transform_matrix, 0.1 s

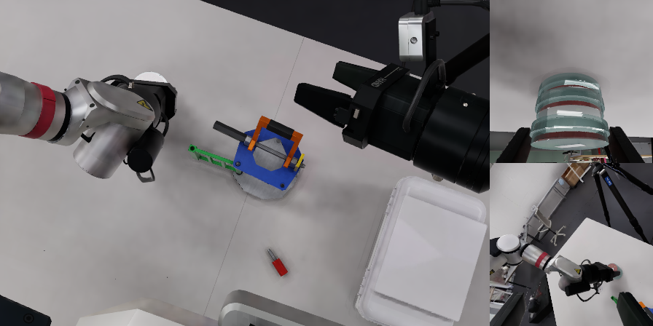R 365 -5 461, 16 94 -31, 62 -34 -71, 87. L 384 281 56, 49 12 -86, -25 97 0, 72. Camera 165 19 1067, 15 5 -99, 33 -94 0
right matrix: 0.767 0.622 0.158 0.365 0.081 -0.338 0.938 -0.005 0.637 -0.707 -0.309 0.461; gripper: 0.087
left matrix: -0.837 -0.248 0.488 0.384 -0.214 0.969 0.125 0.281 -0.503 0.000 -0.864 0.056; gripper: 0.072

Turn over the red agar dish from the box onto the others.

right matrix: 0.767 0.622 0.158 0.365 0.081 -0.338 0.938 -0.005 0.637 -0.706 -0.310 0.461; gripper: 0.088
left matrix: -0.838 -0.248 0.485 0.383 -0.216 0.969 0.123 0.281 -0.501 -0.002 -0.866 0.053; gripper: 0.055
